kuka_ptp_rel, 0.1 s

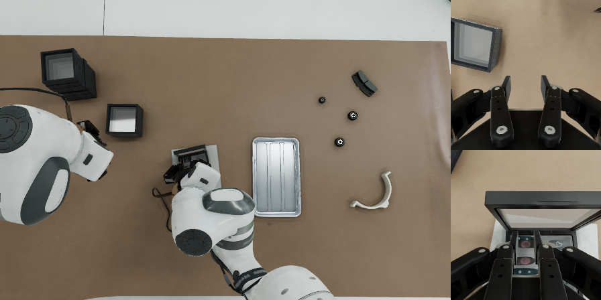R joints 60 31 -18 -110 -49 166 80, 526 98 27, 57 14 -81, 24 -97 -1, 21. L joints -5 -3 -11 -125 1 126 63, 526 297 151, 3 1 -100, -97 -23 -3, 44. Camera 427 7 886, 15 -3 -99, 0 -100 3

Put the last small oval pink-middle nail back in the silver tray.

R: PTP_REL {A1 -0.01, A2 -0.51, A3 0.11, A4 -0.27, A5 0.14, A6 -0.27, A7 -0.28}
R: GRIP(0.0)
L: GRIP(44.0)
